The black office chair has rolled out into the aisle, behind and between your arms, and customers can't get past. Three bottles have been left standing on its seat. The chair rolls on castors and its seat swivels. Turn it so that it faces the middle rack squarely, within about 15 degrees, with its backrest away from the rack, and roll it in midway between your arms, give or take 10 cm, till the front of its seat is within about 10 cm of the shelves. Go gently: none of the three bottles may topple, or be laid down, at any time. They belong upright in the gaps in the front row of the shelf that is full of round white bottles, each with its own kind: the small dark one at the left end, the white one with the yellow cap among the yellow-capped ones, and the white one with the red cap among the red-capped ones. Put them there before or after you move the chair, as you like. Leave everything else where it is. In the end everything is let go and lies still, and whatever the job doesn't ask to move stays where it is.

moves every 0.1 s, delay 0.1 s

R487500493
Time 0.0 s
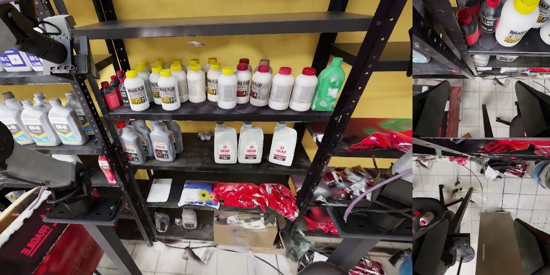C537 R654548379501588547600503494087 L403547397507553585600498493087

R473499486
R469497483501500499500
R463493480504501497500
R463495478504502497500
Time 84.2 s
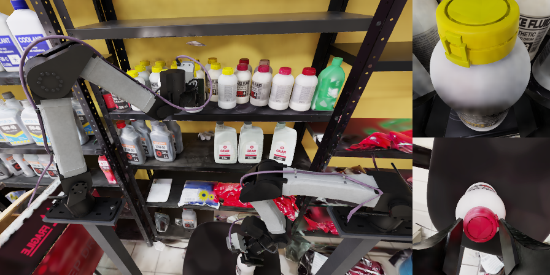C537 R535719328446584495490500599047 L486579427523508597597501477074

L499505500500500501514
L499505500499500501512
L499505500499500501511
L498511499497500504500
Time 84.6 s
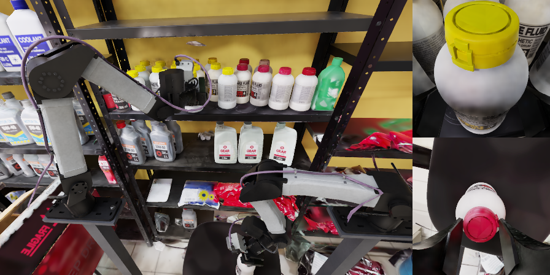C537 R535719328446584495490500599047 L487577428523504597597498477085

L498514499496500505500
L498514499496500505500
R498495499 L496514491496500505500
R495491500 L495514484496500505500
R493487500 L493512477497500504500
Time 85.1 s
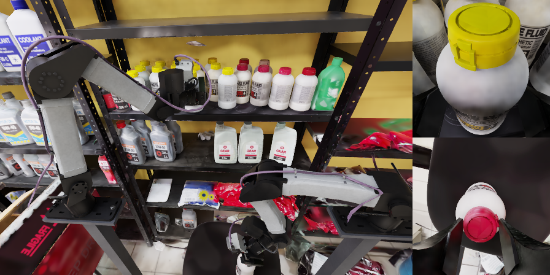C537 R535719328446584495490500599047 L486579427523506597597499477085

R489482502 L492503474498500503500
R487478502 L493492472
R485475503 L492483473
R481461505501500504490 L490484473501497499500
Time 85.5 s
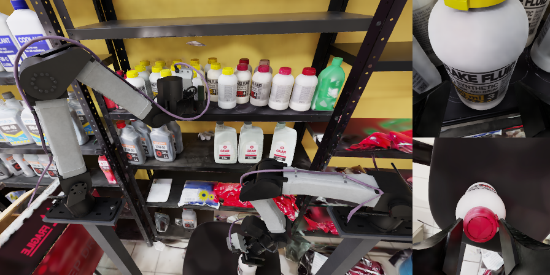C537 R538719327450586493490502599047 L485582420526509596596501474085

R473446507502500507490 L490488471501497500500
R467438509503500509490 L489492473500497500500
R460434512503499511490 L491494472500498501500
R460434513504499512490 L493495471499499500500
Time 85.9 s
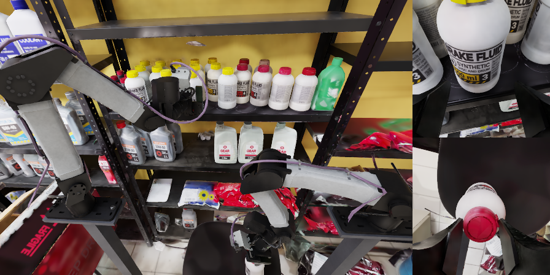C537 R540708326454588492490504599047 L485580412527508596596501473085

R466440512503499511490 L494496473
R474442512503497510490 L495498472499500501500
R481443512502496508490 L496500471499501501500
R484449511502495507490 L496500474
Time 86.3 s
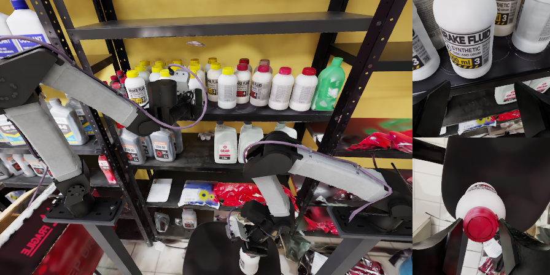C537 R536694327451587492489503599047 L486580404531508595595501469085

R483446514503494507490 L497500472500502501500
R481444516503493508490 L497501471500502501500
R481449515503493509490 L496501475
R482447516503492509490 L497499474500502500500
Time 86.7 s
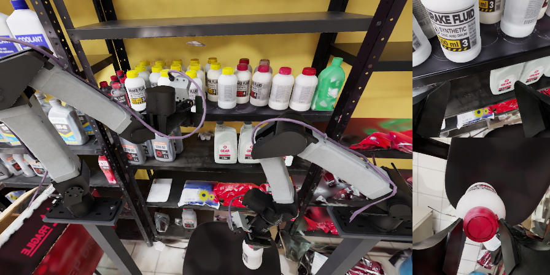C537 R538682330452587490487504599047 L487582395536509593593502463085

R486447516503491508490 L497499472500503499500
R488454512503492507490 L495498476
R488450514503491508490 L496499474500503499500
R491450514502490507490 L497500472500503499500
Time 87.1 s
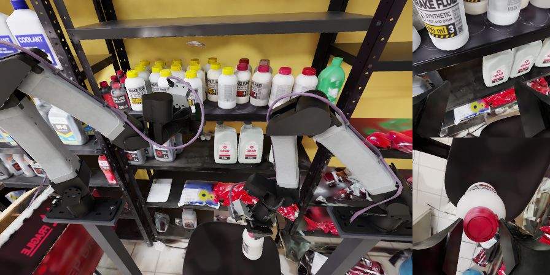C537 R538672333451587488482503598047 L489583388542510590591502458085

R493445515502489507490 L497503465500505500500
R492443517502489507490 L497503464500506499500
R492445516502488507490 L495503465500506499500
R495448513502488506490 L495502466499506499500
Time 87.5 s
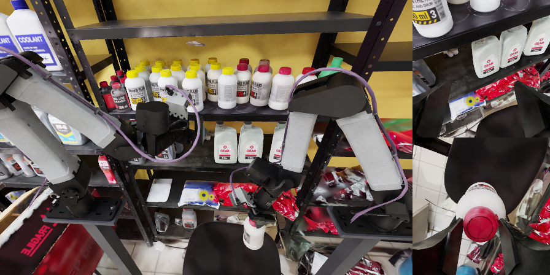C537 R539659338451586485476503597047 L490586376551512585586503449085

R495449511501488506490 L495502466499506498500
R493448512501488506490 L493503466500506498500
R488445514502488507490 L490507466500506500500
R485443516502488508490 L490507466500506500500
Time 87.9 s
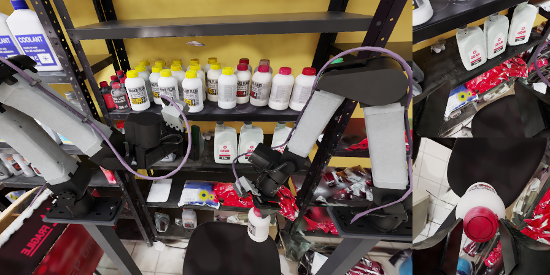C537 R543649340455587480469506595047 L490590363560513579579503439085

R483441516503489509490 L492504466499507498500
R485440514502489508490 L492506465499508498500
R486439511502489508490 L494511465500509498500
R486437510501489508490 L497514464500509498500
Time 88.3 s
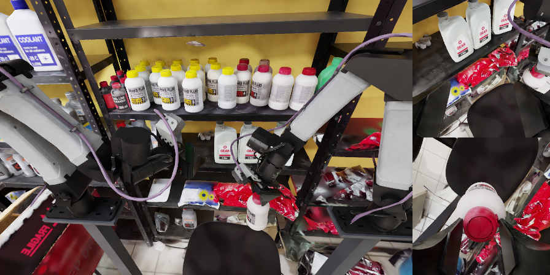C537 R541637345455586478462504593047 L490594351570515570570504429085

R485434508501489507490 L503513470500508496500
R483431508501489508490 L508514475500507496500
R485443505501491508490 L506506487500503496500
R484442503501492508490 L510502490500502494500
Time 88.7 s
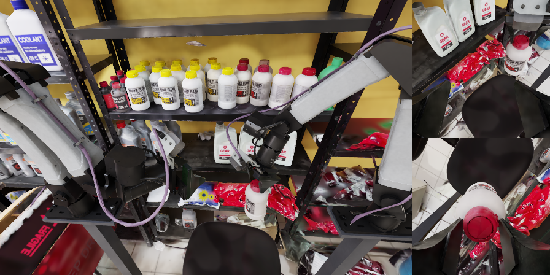C537 R538625348456586474455504589047 L492601342577516562562505422085

R484440501501492507490 L513500491500502494500
R484442500501493507490 L513503491500503495500
R479437500502493509490 L517501492500503495500
R477433499502492509490 L523497492500503494500
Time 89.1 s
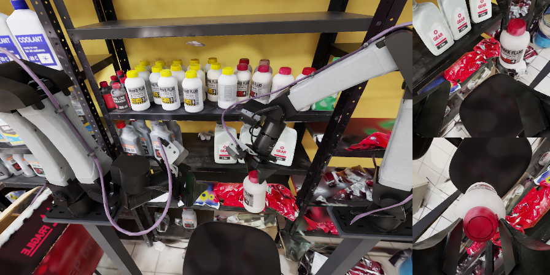C537 R536617349458586472452506588047 L494604341578515561561504421085

R478435496502492509490 L524497493501503494500
R477434494502492509490 L528496494501503494500
R480440492501493508490 L529497497502503494500
R483443491500493507490 L529496499502502494500
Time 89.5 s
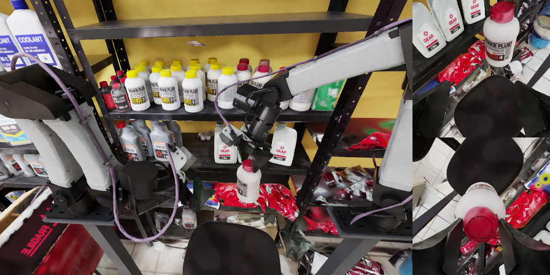C537 R530604350458586471448504586047 L501607339580513559559503420085

R486453492500494507490 L522495499501501495500
R488459492500495507490 L520494499501501495500
R490464492500495506490 L519494500501501496500
R489465492500495506490 L519498502502501497500
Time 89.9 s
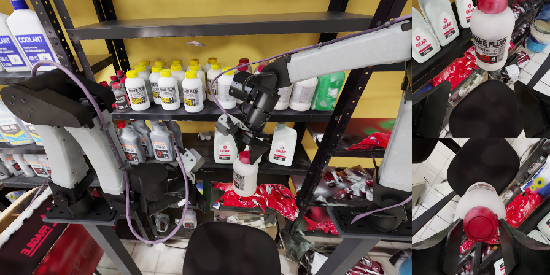C537 R528597349458586470447504584047 L506608339580511559559501419085

R487466494500495506490 L517498501502501498500
R487467495501495507490 L515497500502501498500
R488468495501495507490 L514496500502501497500
R489469495501495507490 L514497500502501497500
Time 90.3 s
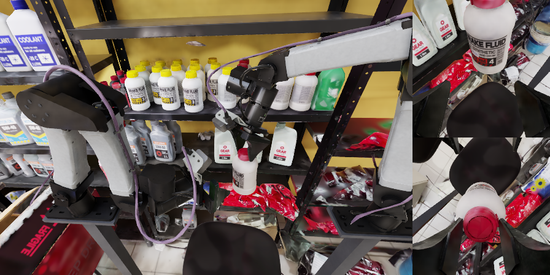C537 R527594349459586469445505584047 L510609340580510558559501419085

R489469494500495507490 L513498501
R489470495501496507490 L512496500
R490473495501496508490 L509494500
R491474494501496508490 L507494499
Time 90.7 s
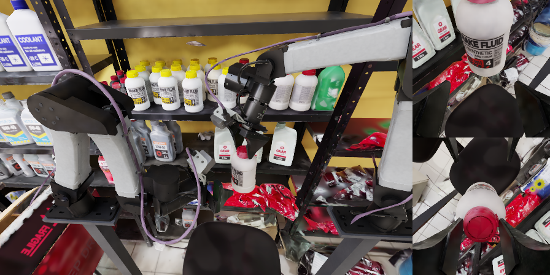C537 R526592349460586468445505583047 L512610341581509558558501419085

R492475494501496508490 L506496499
R492475494501496508490 L505496499
R491475495501496508490 L506496499
R491477495501497508490 L504496499
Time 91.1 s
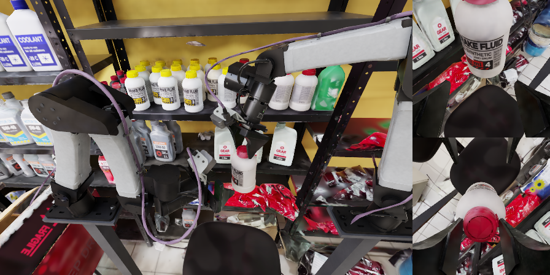C537 R526591349460586468443505582047 L513610341581509558558501419085

R493481497501498507490 L503497499
R497486498501499505490 L501499500
R500489499501500503490
R500490500502500503490
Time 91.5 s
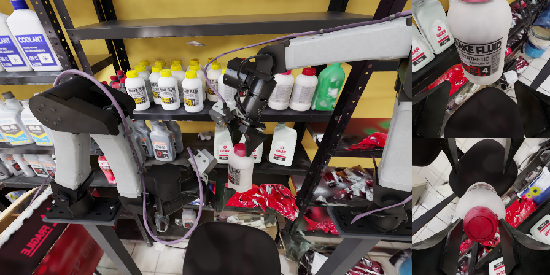C537 R524588347457584466442503581047 L513609341581508558558501419085

R499493501
R499497501
R499500502
R499502502
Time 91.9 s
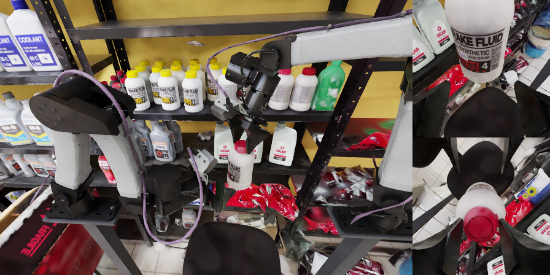C537 R524586347456583467442501581047 L513609341581508558558501419085

R499502502
R499502501
R499502501
R500502501
R500502501
R500502501
R500502501
hold
L509497508499500502500
L518494515498500504500
L516496514498500504500
L515497512498501504500
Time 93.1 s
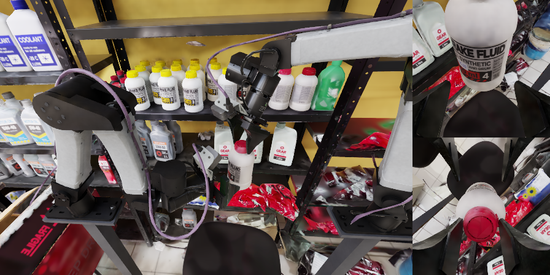C537 R524586347456583467442501581047 L518608345580508559560501420085

L514497508498502504500
L516495508498501502500
L514496509
L511499507499501501500
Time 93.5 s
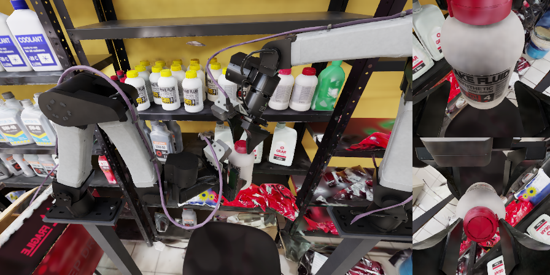C537 R524586347456583467442501581047 L523607348580509559559501419085

L508502505
L507504505
L505507503500501503500
L505509503500501504500
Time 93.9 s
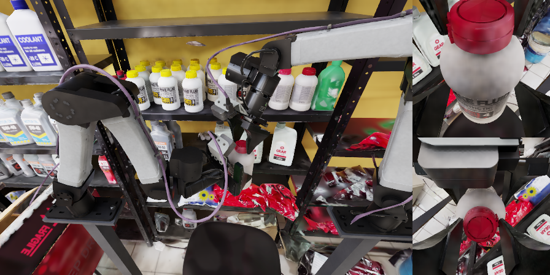C537 R524586347456583467442501581047 L526605350581507558559499419085

L505509504500500504500
L506507505501500503500
L503507504501500503500
L500508502501500504500
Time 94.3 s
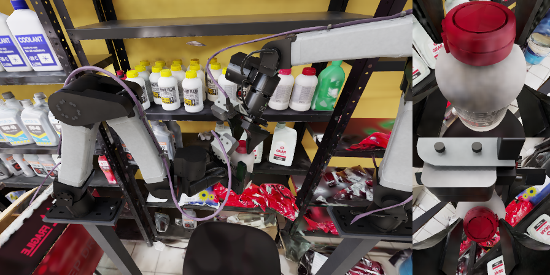C537 R524586347456583467442501581047 L528606351581507558559499419085

L499506500500501504500
L499504500500500503500
L499504500500500503500
L499504501500500503500
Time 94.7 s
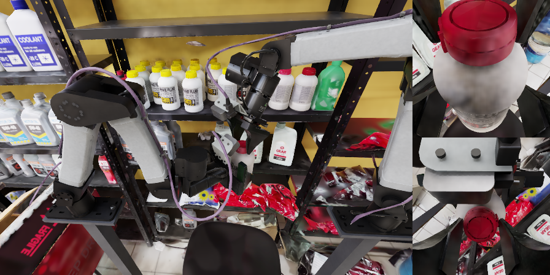C537 R524586347456583467442501581047 L528606351581508558558500419085

L499504501
L499503501
hold
hold
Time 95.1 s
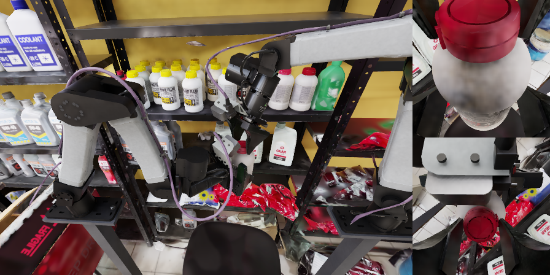C537 R524586347456583467442501581047 L528608351581510558558501419085

hold
L500497500
L501497500
L501497500
L501497500
L500497500
L500498500
L500498500500500499460
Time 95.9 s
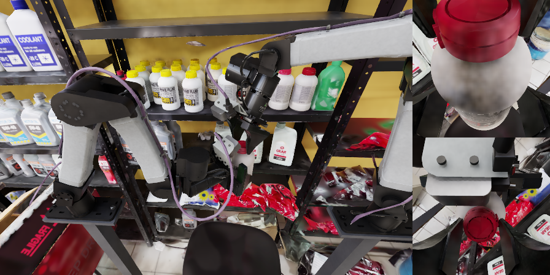C537 R524586347456583467442501581047 L528608351581510558558501419085

L500498500500500499460
L500498500500500499460
L499498500501499499460
L499498500500499499460
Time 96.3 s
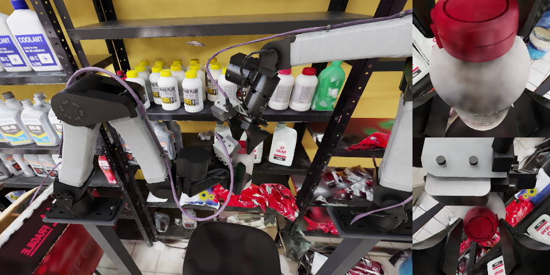C537 R524586347456583467442501581047 L528608351581510558558501418074

R500500500500500500523 L499498501
R500500500500500500523 L500498500
R500500500500500500521 L500498500
R504506498 L503489500500500495490
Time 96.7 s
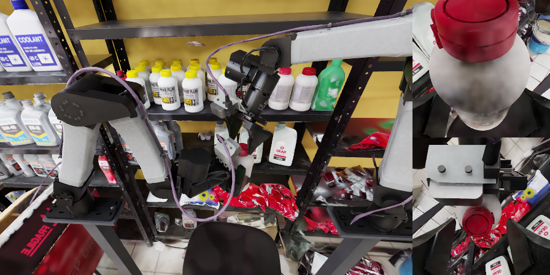C537 R523584348453582468441499581069 L526612351580517558558506418074

R506508498499500497500 L505481500500500491490
R506508498499500497500 L506480500500500490490
R506508498499500496500 L506480500500500490490
R519503504499501497500 L496475501501498490490
R531498511499503497500 L486471502501497490490
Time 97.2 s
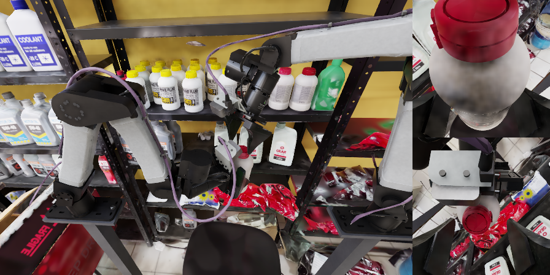C537 R523585348454583467441499581069 L526612351580516558558506418074

R540492516499503498500 L477469504501495491490
R535488511 L482465505501495490490
R538490497498504498500 L495449511501491488490
R543495488497508497500 L504441515501488487490
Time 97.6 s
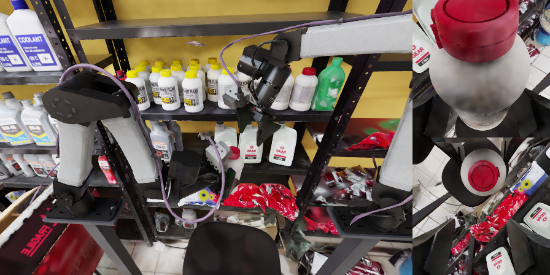C537 R532582356451583472446497584069 L519612352578517560560507420074

R547496484497510497500 L506440519501486489490
R548494486497514498500 L510441523501484491490
R548496486497517498500 L513443524501484493490
R543500485496516497500 L511449524501485495490
